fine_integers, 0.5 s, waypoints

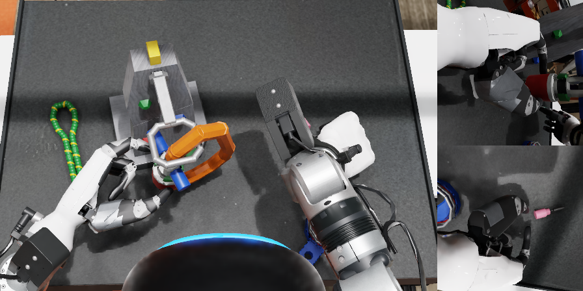R 407 -157 28, 50 27 -83, 44 -90 -3, 25, tips 5 81 182, -5 123 179, -14 82 116, -32 84 115, -51 89 116. L 292 60 148, 17 -99 3, -97 -17 -15, 36, tips -3 -72 184, -12 -126 180, -21 -81 116, -38 -83 114, -56 -87 113. Camera 2 17 861, 42 -3 -91, -1 -100 3
40739,-15704,2824,-27896,-6292,-8531,2507,513,8071,18209,-528,12307,17913,-1446,8161,11596,-3200,8367,11495,-5064,8857,11609,29199,5977,14813,12431,-12248,14562,3595,-296,-7155,18424,-1208,-12560,17978,-2094,-8105,11586,-3773,-8263,11375,-5571,-8720,11266

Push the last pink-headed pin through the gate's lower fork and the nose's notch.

41085,-15652,3244,-27911,-6640,-8655,3014,513,8139,18189,-528,12290,17908,-1441,8167,11571,-3200,8367,11494,-5064,8857,11609,29183,5952,14811,12425,-12244,14557,0,-294,-7126,18431,-1210,-12518,17970,-2094,-8105,11585,-3772,-8263,11374,-5571,-8720,11265
